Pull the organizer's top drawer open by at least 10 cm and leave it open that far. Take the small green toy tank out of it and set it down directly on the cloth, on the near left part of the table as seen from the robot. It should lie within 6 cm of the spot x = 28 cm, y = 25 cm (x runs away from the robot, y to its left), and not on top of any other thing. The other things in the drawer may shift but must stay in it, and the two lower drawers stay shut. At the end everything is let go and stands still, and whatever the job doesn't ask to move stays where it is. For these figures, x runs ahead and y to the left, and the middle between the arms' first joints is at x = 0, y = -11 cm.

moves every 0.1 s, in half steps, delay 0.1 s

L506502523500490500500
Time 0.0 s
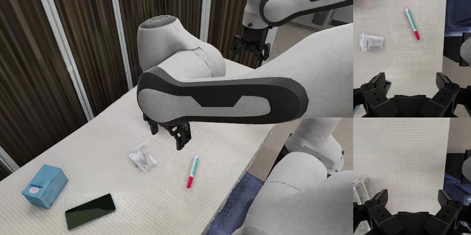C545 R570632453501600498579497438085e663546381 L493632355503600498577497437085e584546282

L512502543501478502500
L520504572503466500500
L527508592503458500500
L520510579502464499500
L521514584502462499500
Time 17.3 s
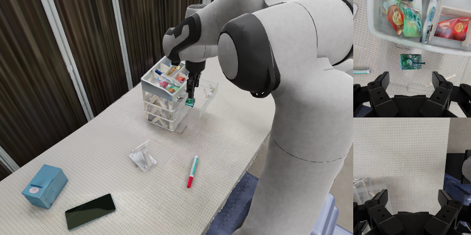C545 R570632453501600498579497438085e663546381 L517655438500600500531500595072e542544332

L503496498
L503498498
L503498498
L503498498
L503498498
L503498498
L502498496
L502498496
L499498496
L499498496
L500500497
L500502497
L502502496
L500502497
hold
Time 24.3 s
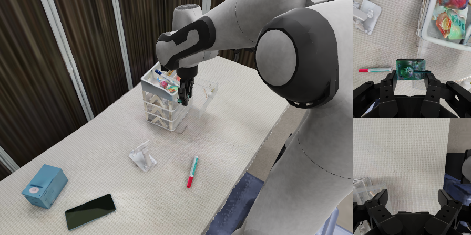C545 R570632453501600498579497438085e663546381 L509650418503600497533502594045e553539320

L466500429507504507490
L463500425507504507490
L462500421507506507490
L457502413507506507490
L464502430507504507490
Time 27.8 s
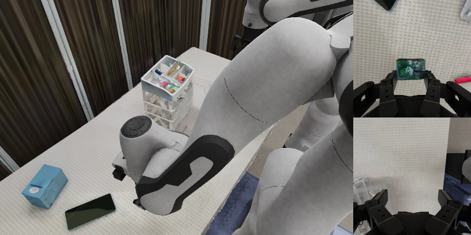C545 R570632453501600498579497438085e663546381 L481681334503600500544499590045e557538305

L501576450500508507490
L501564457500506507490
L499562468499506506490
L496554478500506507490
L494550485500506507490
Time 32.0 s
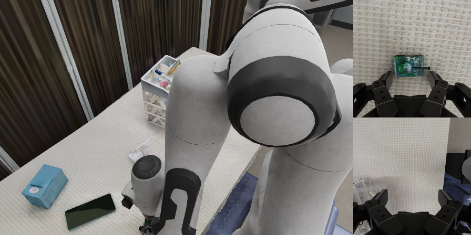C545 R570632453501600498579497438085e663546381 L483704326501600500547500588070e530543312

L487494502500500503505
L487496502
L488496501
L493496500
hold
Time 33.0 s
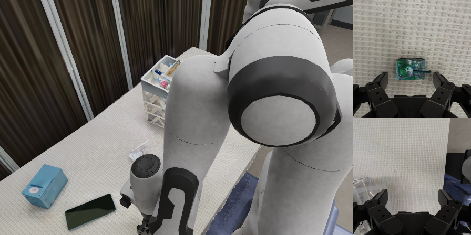C545 R570632453501600498579497438085e663546381 L481703326500600500547500588075e533542311

L502426499
L506386498
L506358498
L508344497
L512384496
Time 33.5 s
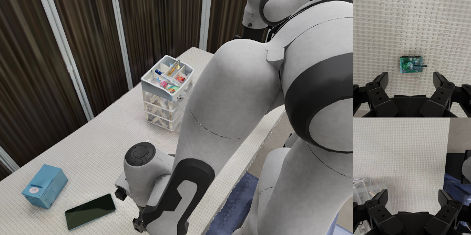C545 R570632453501600498579497438085e663546381 L480687327501600499547500588075e549539306

L515428494
L520470493
L521498492
L519506492
L515506494
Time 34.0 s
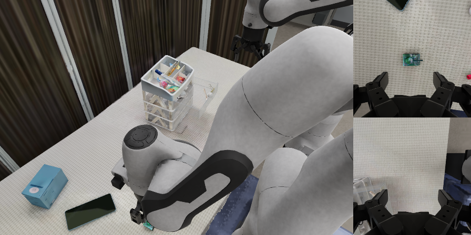C545 R570632453501600498579497438085e663546381 L480678327499600500547500588075e565538301

L511502495
L505500496
hold
hold
hold
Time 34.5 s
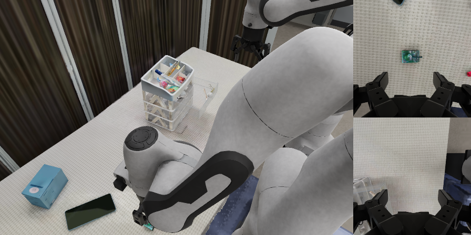C545 R570632453501600498579497438085e663546381 L482678326500600500547500588075e565538301

hold
hold
hold
hold
hold
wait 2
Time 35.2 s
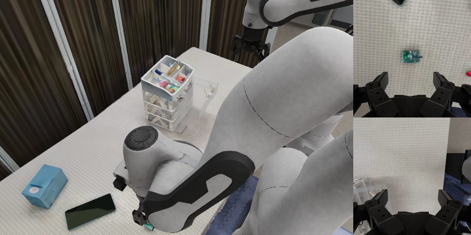C545 R570632453501600498579497438085e663546381 L481678326500600500547500588075e566538301

hold
hold
hold
hold
hold
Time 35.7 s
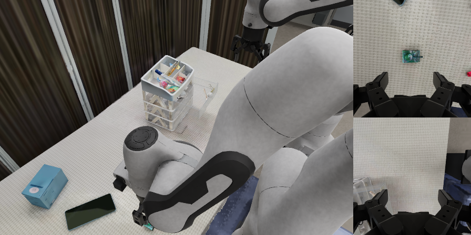C545 R570632453501600498579497438085e663546381 L482678326500600500547500588075e566538301

hold
hold
hold
hold
hold
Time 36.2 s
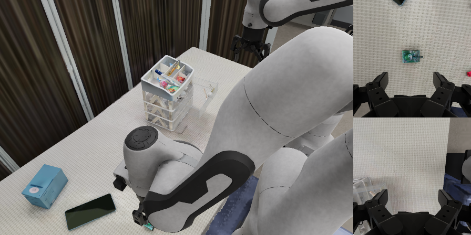C545 R570632453501600498579497438085e663546381 L482678326500600500547500588075e566538301

done
